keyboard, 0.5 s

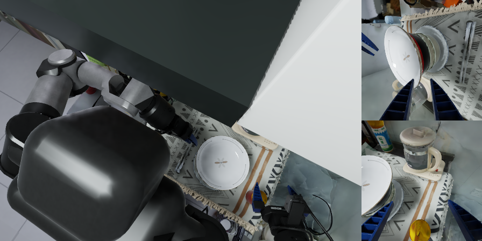R 311 761 -5, 7 60 80, 100 1 -9, 102. L 40 749 155, 59 73 -34, -65 68 35, 29. Camera 963, 0 96 30, 100 0 0

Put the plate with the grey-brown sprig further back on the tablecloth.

L> d6 f9 s4
